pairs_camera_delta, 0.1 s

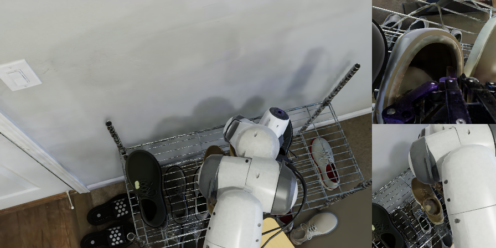R 223 199 1498, -22 68 70, -86 21 -47, 7. Camera 1256, 0 -36 -93

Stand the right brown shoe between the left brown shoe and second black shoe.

position x=-2 y=-4 z=+7 rotation rx=+1.0 ry=-0.2 rz=+0.7 grip=-7
